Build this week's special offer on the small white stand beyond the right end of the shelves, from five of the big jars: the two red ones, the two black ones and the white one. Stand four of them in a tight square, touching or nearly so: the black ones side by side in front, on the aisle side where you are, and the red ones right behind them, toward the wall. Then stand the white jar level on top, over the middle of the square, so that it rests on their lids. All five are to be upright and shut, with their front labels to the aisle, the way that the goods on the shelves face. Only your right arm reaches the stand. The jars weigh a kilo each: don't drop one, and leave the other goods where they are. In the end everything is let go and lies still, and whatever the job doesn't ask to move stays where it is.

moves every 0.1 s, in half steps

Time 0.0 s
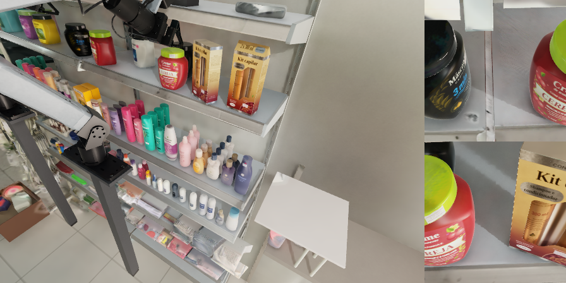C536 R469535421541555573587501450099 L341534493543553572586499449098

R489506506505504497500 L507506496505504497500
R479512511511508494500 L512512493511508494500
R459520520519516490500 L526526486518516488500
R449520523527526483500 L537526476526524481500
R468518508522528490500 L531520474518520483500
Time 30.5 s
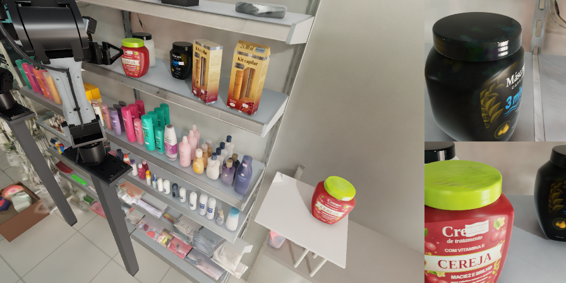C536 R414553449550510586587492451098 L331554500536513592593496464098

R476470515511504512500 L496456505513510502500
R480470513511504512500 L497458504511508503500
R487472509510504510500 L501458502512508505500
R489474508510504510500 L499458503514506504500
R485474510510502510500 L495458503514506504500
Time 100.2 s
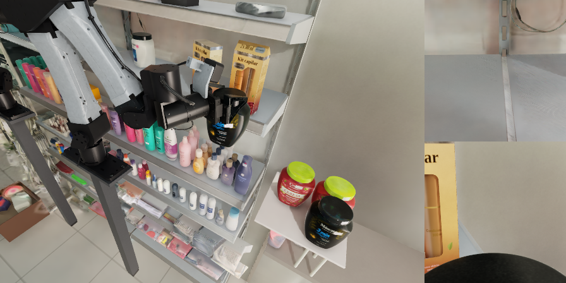C536 R520553377579493560560495420085 L333542493549518585587500450098

R578586446506506519490
R576592447506506519490
R573600449509506520490
R569606451508506519490
R567610455509508520490
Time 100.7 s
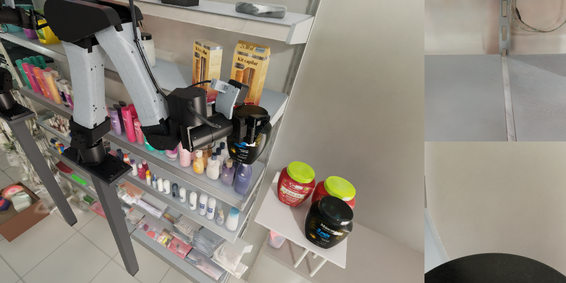C536 R534561369580492560560493420085 L333542493549518585587500450098

R565616456510508522490
R562620460509506520490
R560622459509506520490
R558626460509508520490
R556628461509508520490
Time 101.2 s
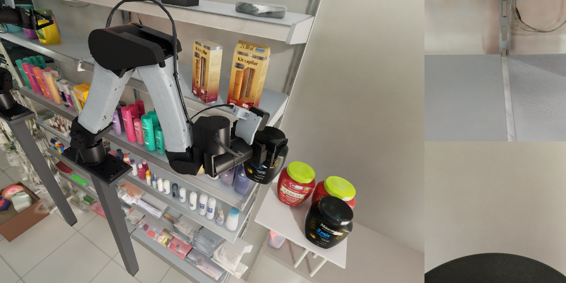C536 R546573364579492560560493420085 L333542493549518585587500450098

R552626463510508518490
R552626463510508518490
R553628464510508519490
R552628465510508519490
R555626471510508519490
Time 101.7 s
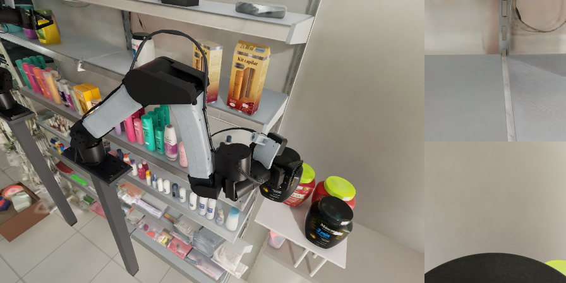C536 R559586359579491560560492420085 L333542493549518585587500450098

R553620476510508519490
R546614480512508518490
R537606484512508518490
R531600490512508518490
R526594493510510519490
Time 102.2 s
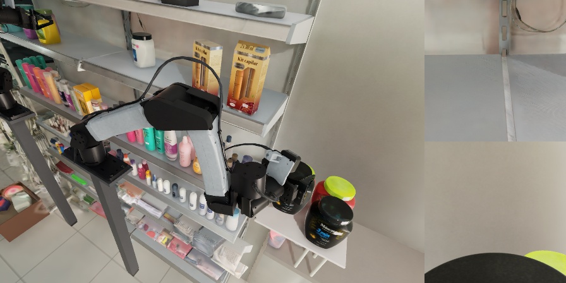C536 R568594356579489561560491420085 L333542493549518585587500450098

R522588495511510521490
R519586497510510519490
R519584497510510519490
R512582496510510519490
R511582494511512521490
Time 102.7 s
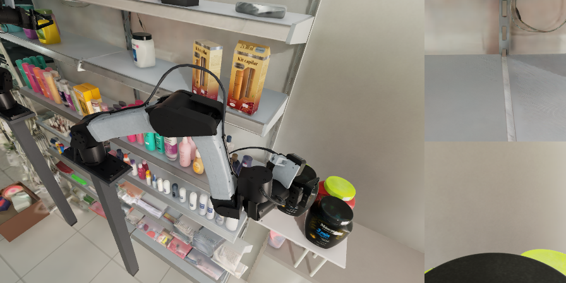C536 R571596357578489561561491421085 L333542493549518585587500450098

R512584493510512519490
R516584496512512518490
R513584495512512518490
R509582495511512521490
R503578494511512521490
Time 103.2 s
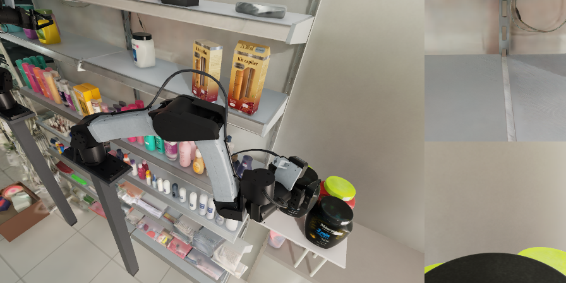C536 R573598357578489561561491421085 L333542493549518585587500450098

R502572492510512519490
R502572492510512519490
R502572492510512519490
R501566493510510518490
R498548496507506512490
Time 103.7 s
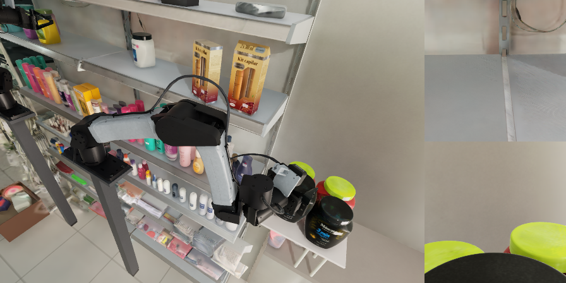C536 R574605356582492557557498418085 L333542493549518585587500450098

R497522499504504507490
hold
R497494504
R497494504
R496494505
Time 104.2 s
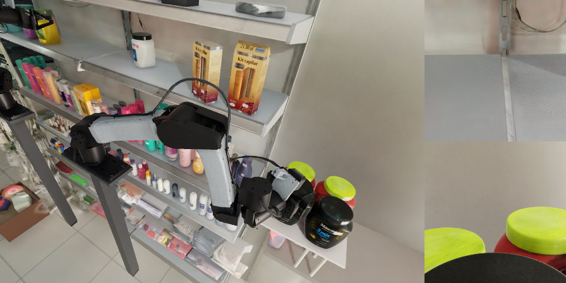C536 R574608356583493555556501417085 L333542493549518585587500450098

R496494505
R495504503
R495512503
R495520503
R495532503
R496540502
R496550502
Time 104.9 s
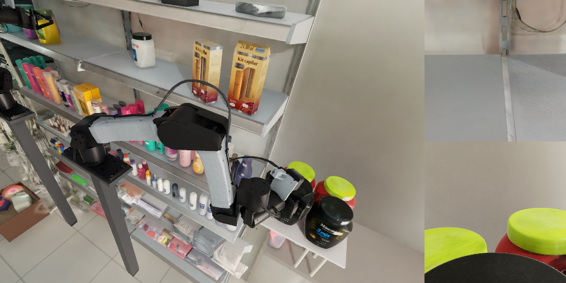C536 R573609356583493556556500417085 L333542493549518585587500450098

R496550502501496506490
R497542504
R499528503499496503490
R499524503500496504490
R497528504501496506490
R496534505501496506490
R494536506502496508490
R494536506502496508490
R494536506502496508490
R494536506502496508490
R494536506502496508490
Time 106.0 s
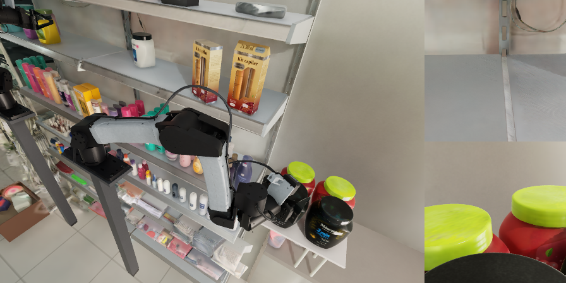C536 R572614356583494556556502417085 L333542493549518585587500450098

R494536506502496508490
R493534504502496508490
R492534502502498508490
R492532502502500508490
R494532501502500508490
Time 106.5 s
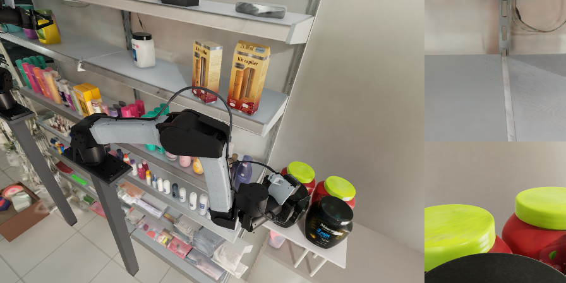C536 R573614357582494557557501418085 L333542493549518585587500450098

R493532499502500508490
R493530499502500508490
R493530499502502508490
R493530499502502508490
R491526496501502506515
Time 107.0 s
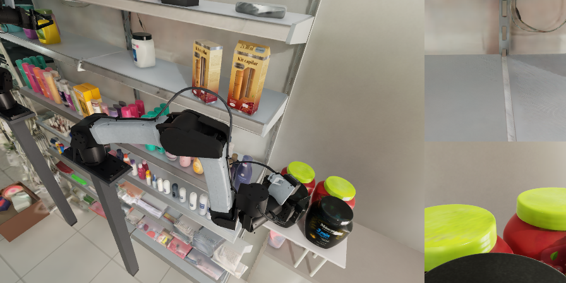C536 R573614357581494558558501419086 L333542493549518585587500450098

R490520494497502504515
R492510493496502502511
R496492493496500497500
R494454497
R495418498
R465384507496504500500
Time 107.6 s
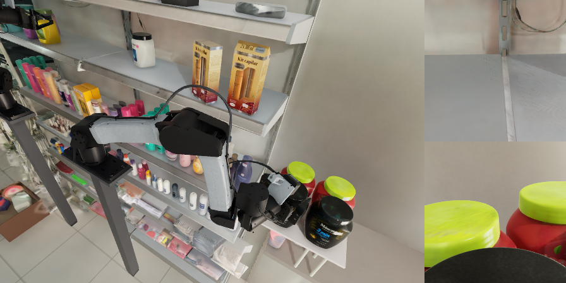C536 R571612357581496558558504419098 L333542493549518585587500450098

R441352516494508497500
R421358522493512495500
R411378525494514497500
R404402529496516500500
R401410531496518502500
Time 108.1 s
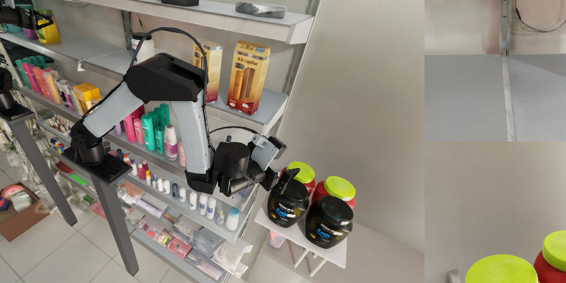C536 R556588362585498553553504415098 L333542493549518585587500450098

R402406528496518500500
R402404528496518500500
R400412529494518501500
R395420532494516501500
R402436533494512501500
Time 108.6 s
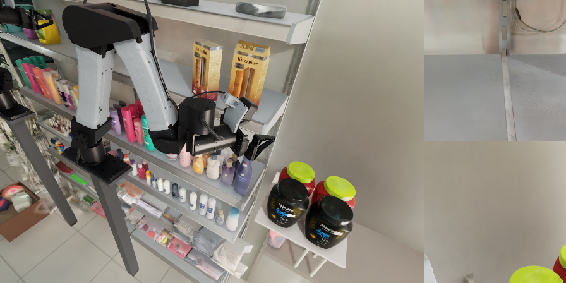C536 R537570370588500547547504412098 L333542493549518585587500450098

R410450531495508498500
R419466530496506500500
R418478533495504503500
R416478538
R416478538494500501500
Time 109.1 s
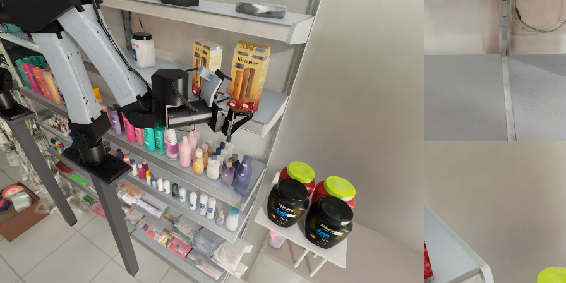C536 R522560378588501547546504412098 L333542493549518585587500450098

R417484540496498500500
R418490542496496500500
R419498544495496503500
R420502546495494503500
R422504545496494500500
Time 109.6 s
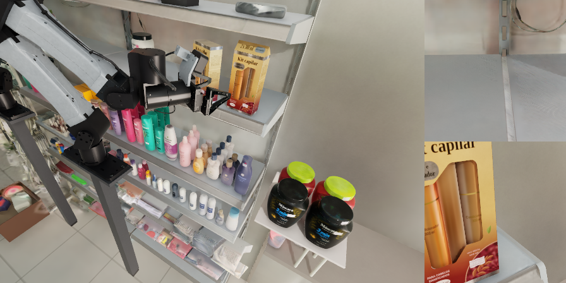C536 R507553389585502553553503415098 L333542493549518585587500450098

R424508545496494500500
R426514544494494501500
R427514542494494501500
R432514539494496501500
R434516538494496501500
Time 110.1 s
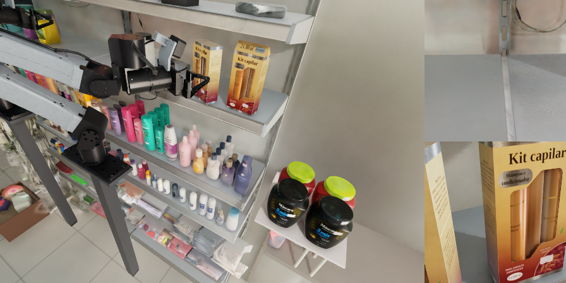C536 R492549402579502562562503421098 L333542493549518585587500450098

R436516537494496501500
R439514535496498500500
R444512535496500500500
R446510534496502500500
R450506529496506500500
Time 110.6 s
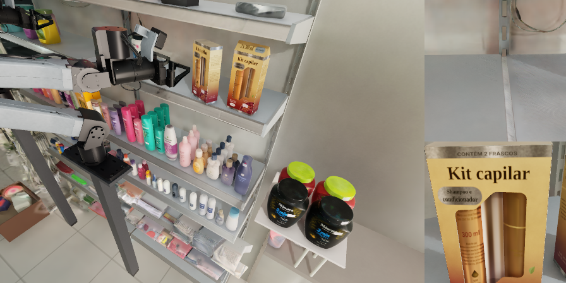C536 R476549415570504571571502430098 L333542493549518585587500450098

R452498528496508497500
R456492528500512496500
R459486525502514495500
R462490527501516497500
R465494528499518498500
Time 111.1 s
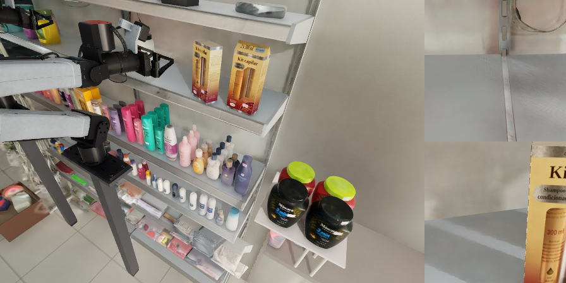C536 R462548427565504576576500435098 L333542493549518585587500450098

R466496530499518498500
R466498530500518500500
R464498531500518500500
R463500532500516500500
R462500534502516499500
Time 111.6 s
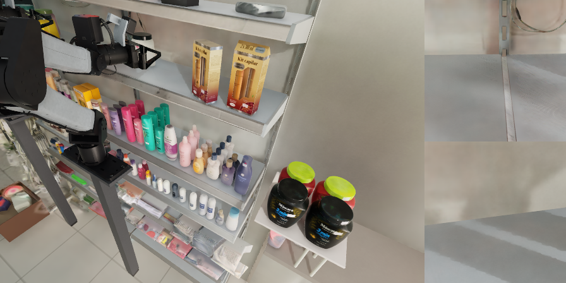C536 R450547439566503575575500434098 L333542493549518585587500450098

R461500537502516499500
R461502537499516498500
R461502537499514498500
R459500538502514499500
R457496539502512499500
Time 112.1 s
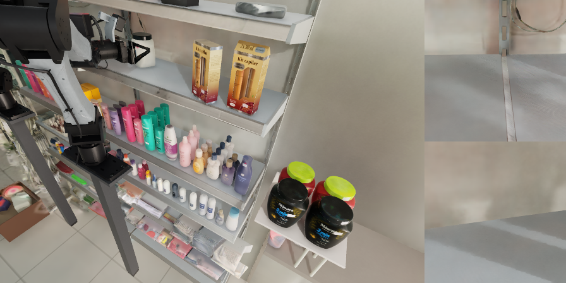C536 R438549452568503573573498432098 L333542493549518585587500450098

R456500540502510499500
R455500543502510499500
R455500543502510499500
R453502544499508498500
R453500544499508498500
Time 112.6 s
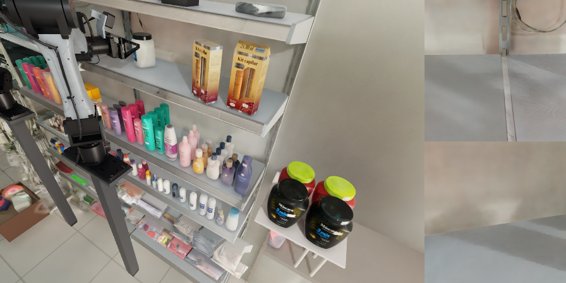C536 R426549464570502572572498431098 L333542493549518585587500450098

R451500545502508499500
R452500546502508499500
R451502547499506498500
R452500546498506496500
R450502545498506496500
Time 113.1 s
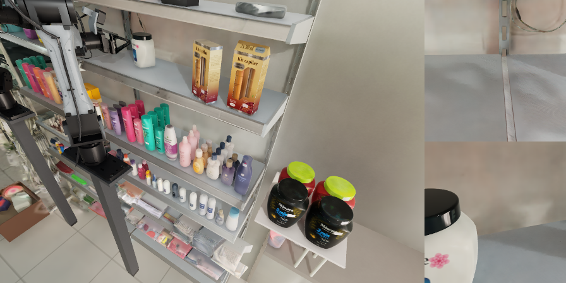C536 R414549477570501571571501430098 L333542493549518585587500450098

R453504544498506496500
R459504538495506496500
R470502528495506496500
R476502520495504496500
R481504515494504494500
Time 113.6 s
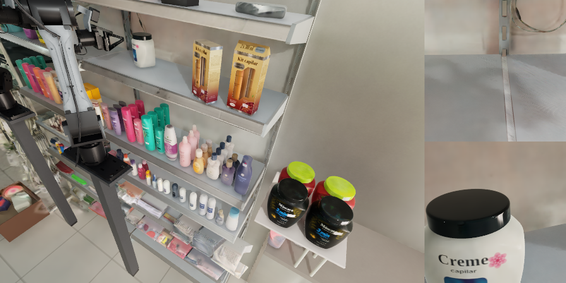C536 R405549486571500570570503429098 L333542493549518585587500450098

R484506513493504495500
R487506509493504495500
R489502506495502496500
R494502501495502496500
R494504501495502496500
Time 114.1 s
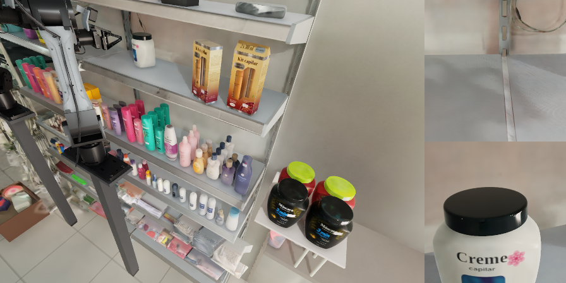C536 R402550489572500570570501428098 L333542493549518585587500450098

R491504505495502496500
R489504506495502496500
R491506505494502494500
R497506499493502495500
R500506496493502495500
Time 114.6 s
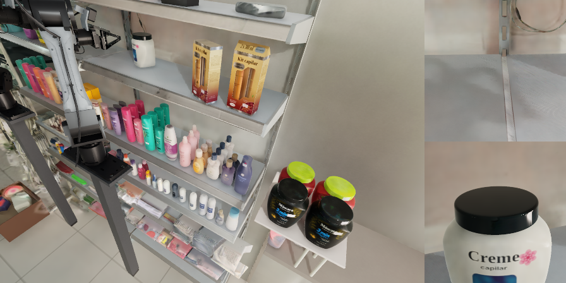C536 R401550491572500570570501428098 L333542493549518585587500450098

R502502495495502496500
R502500495
R502502495
R502504495495502496500
R500504496
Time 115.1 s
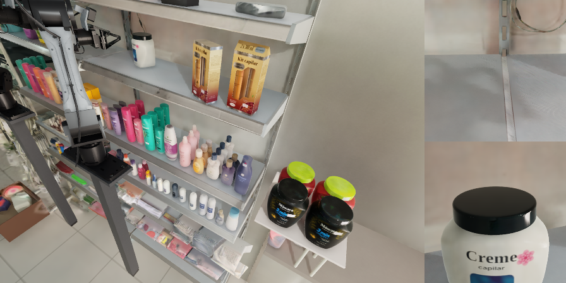C536 R401550491572500569569499428098 L333542493549518585587500450098

R501504497
R501504497
R502504499
R502504499
R502504499
R502504499
R502504499
R502504499
R502504499
R502504499
R502504499
R502504499
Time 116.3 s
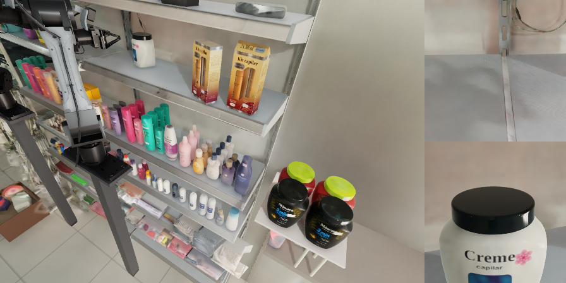C536 R401550490572500569569498428098 L333542493549518585587500450098

hold
hold
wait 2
R520494521504506498500
R542490543508512493500
R541492546501512490500
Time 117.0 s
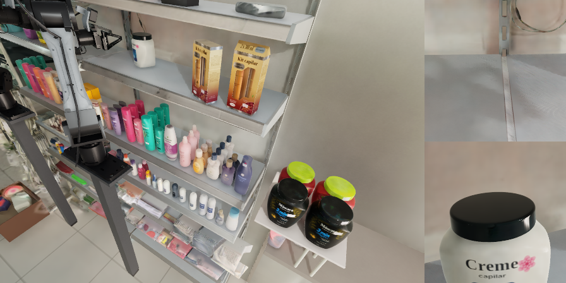C536 R403550493574497567567503426098 L333542493549518585587500450098

R553490556494514485500
R555474559501516488500
R558468566504516491500
R563478566500516491500
R556484558499512494500
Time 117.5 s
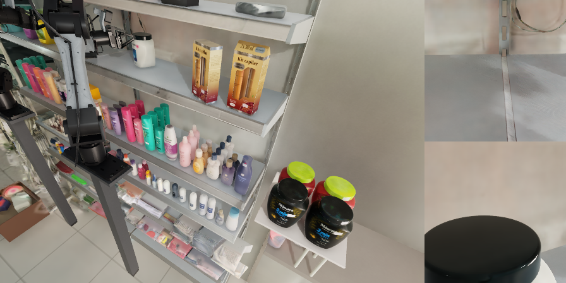C536 R415551503582493557557499418098 L333542493549518585587500450098

R547482549501510497500
R536480542501506497500
R531484536504504498500
R528490530
R526492527504502498500
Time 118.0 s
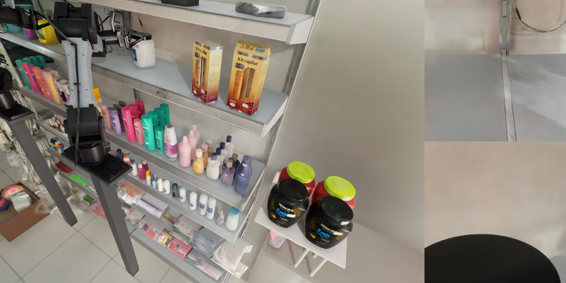C536 R422551508585493552552497415098 L333542493549518585587500450098

R523492526
R517488523
R517488523504500500500
R519488522
R521490523504502500500
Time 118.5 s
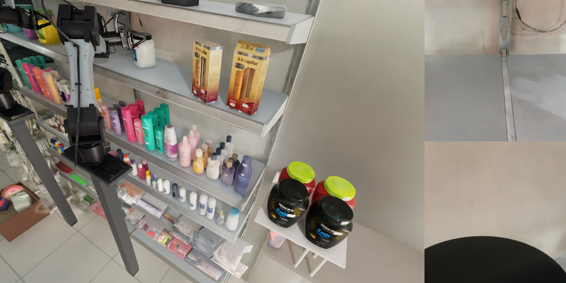C536 R424552510586493551551496414098 L333542493549518585587500450098

R520490521
R517490518
R514490513
R514490513
R512490514
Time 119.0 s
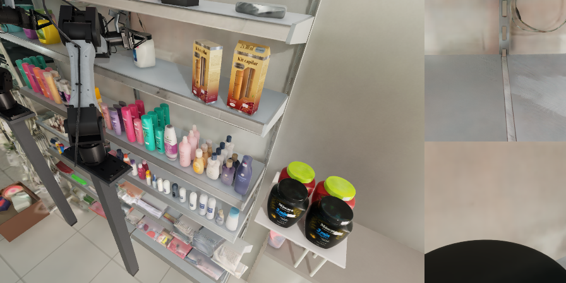C536 R425552511586493550550497414098 L333542493549518585587500450098

R514490513
R509490509
R503492505
R500496504
R497498504
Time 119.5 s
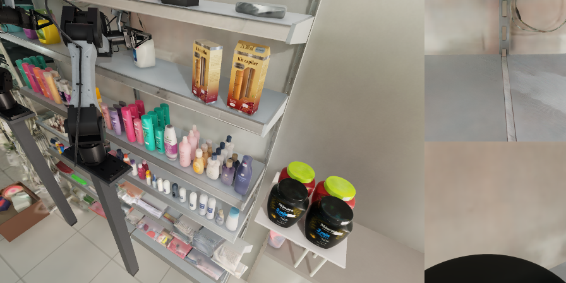C536 R427551513586492550550498413098 L333542493549518585587500450098

R496498502
hold
hold
R498498501500500500471
R498498501500500500471
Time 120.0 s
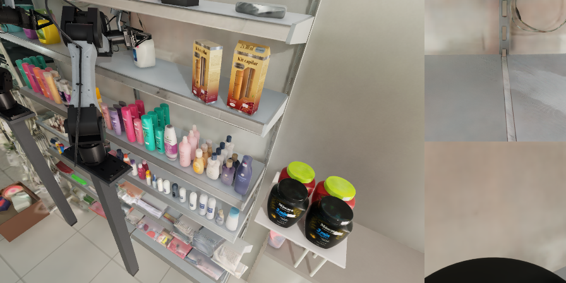C536 R426551513586491551551499414085 L333542493549518585587500450098

R499502498500500500485
R501502497498502501485
R501504497498502501485
R500486496503500501490
R500470496505500502490
R499472498
R498472496
R500472496505498502490
